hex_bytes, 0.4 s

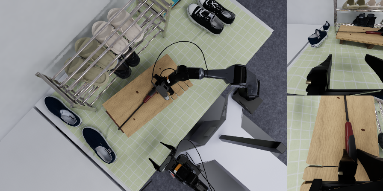R 77 1246 197, -51 83 -22, -70 -25 67, 31. L 78 1234 -146, -73 39 56, 61 0 80, 100. Camera 1358, 1 99 13, 100 -1 0

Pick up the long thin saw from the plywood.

8047857E87D47E9859C1E800800800800800800000
